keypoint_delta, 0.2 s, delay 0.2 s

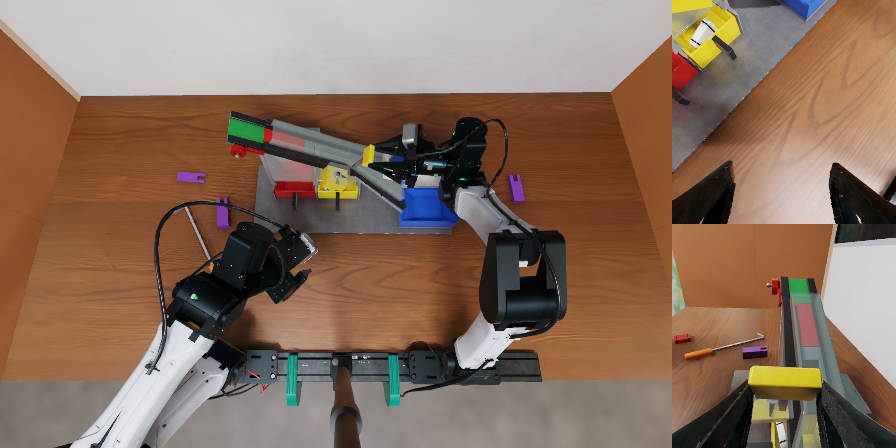R 76 652 370, -99 4 13, 13 -4 99, 39. L -82 691 155, 48 79 38, 62 0 -78, 58. Camera 891, -1 95 32, 100 1 0

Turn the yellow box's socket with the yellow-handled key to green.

R483499512505491512491495435 L500500500503500496497500503
